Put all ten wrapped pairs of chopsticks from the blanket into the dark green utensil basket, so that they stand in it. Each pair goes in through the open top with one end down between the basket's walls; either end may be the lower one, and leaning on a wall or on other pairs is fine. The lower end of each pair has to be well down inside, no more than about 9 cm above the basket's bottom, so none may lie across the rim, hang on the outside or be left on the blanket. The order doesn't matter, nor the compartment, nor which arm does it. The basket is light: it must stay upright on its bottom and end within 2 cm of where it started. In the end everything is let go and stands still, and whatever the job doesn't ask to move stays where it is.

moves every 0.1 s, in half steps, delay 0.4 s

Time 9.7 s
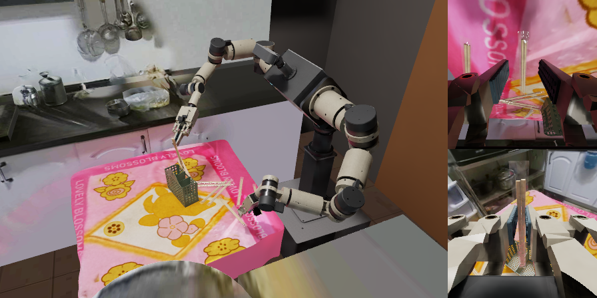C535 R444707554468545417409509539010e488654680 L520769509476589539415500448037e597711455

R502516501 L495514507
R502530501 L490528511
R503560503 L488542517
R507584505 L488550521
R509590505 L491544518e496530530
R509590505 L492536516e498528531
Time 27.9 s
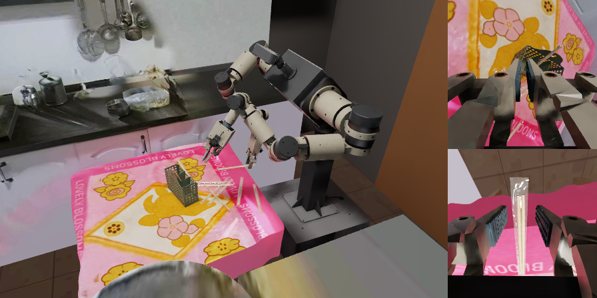C535 R533786616480598496521500402031e504693663 L478724541453588490419461543006e551687507

L553604476531436473500
L546594484529444476500
Re503518510 L540584489526452480500
Re504522512 L527560495518468485500
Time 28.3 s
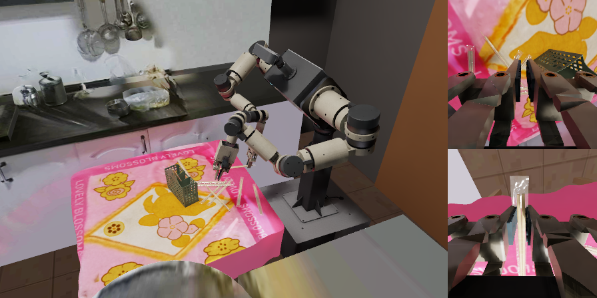C535 R533786616480598496520500402010e505696664 L490743537471596501404471495006e556699502

L515536499511482493500
L506516500505492498500
hold
hold
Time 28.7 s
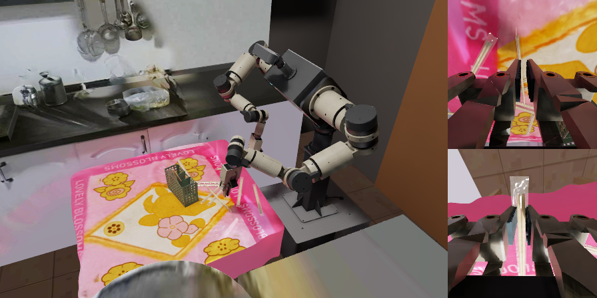C535 R533786616479598496521500402010e505697665 L501765534487598514415496448006e565712499

hold
hold
hold
hold
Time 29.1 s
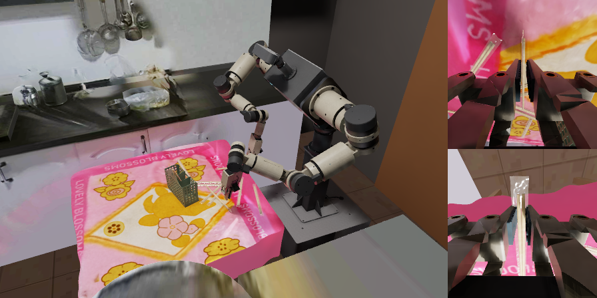C535 R533786616480598496520500402010e506698665 L502768533488598517418500443006e567714499

hold
R500496500 L500500500500500500506
R500492500 L500500500500500500506
R500494500
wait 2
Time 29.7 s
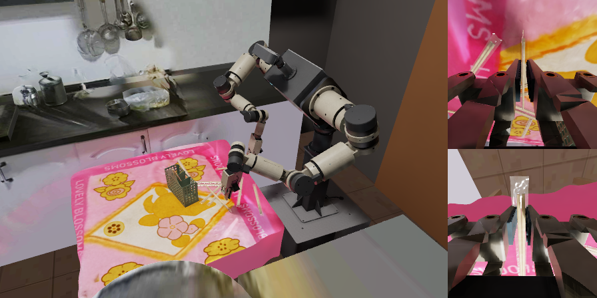C535 R533786617480598496521500402010e506698666 L502768534488598517418500443007e567714499

hold
R495486496496504499500 L500500500500500500525
R489474494494510498500 L500500500500500500525
R474448484488524498500 L500500500500500500516
R459426473479536499500
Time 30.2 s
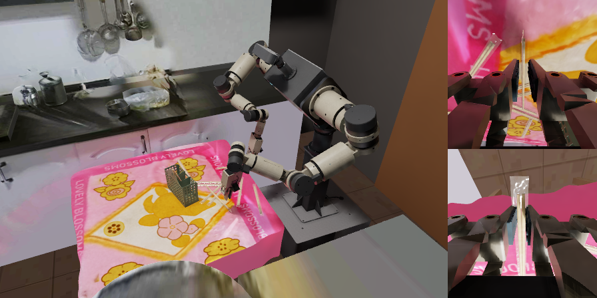C535 R533785617480598496521500402010e505698666 L502768534488598517418500443011e567714499

R441416462472546496500
R429410456466556494500
R422414456464560494500
R420418457463558491500
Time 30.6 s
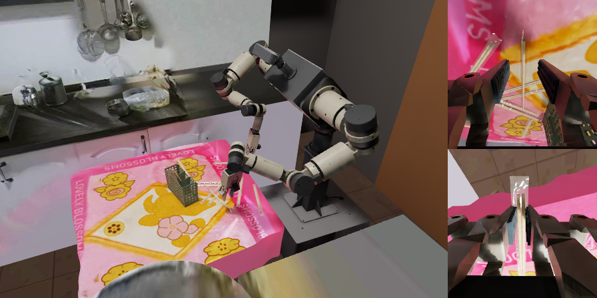C535 R529776614480598491507492401010e501694668 L502768534488598517418500443035e567714499

R419420454462558489500
R414424455460558488500
R414428455458558485500
R414428455459556484500
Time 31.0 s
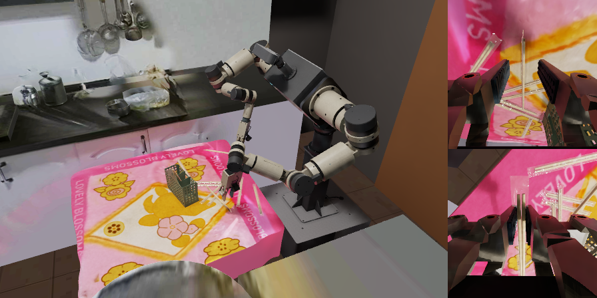C535 R516759605478595477469471410010e495689674 L502768534488598517418500443035e567714499

R412430454458554481500e487492525
R412432454457554478500e490494522
R410434455457552477500
R408436453454550475500
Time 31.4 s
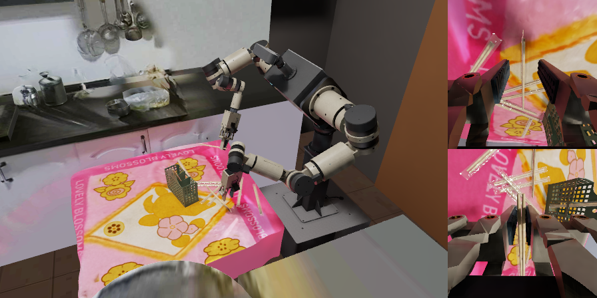C535 R494740593471586457427451452010e490687683 L502768534488598517418500443035e567714499

R406438454454548475500
R406440454454544473500
R402446453454544475500
R400448454454544475500
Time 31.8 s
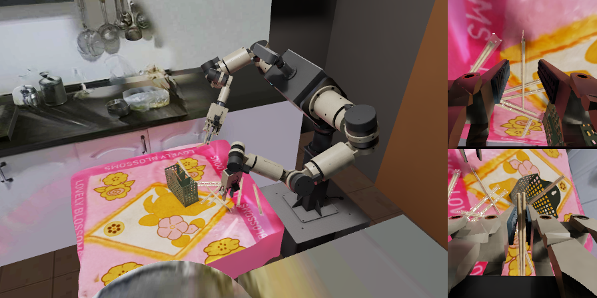C535 R474724582464573442409458503010e488688686 L502768534488598517418500443035e567714499

R410460460460536482500e511506476
R417472464465530490500e511504476
R442484478478520496500
R468498489489512500500
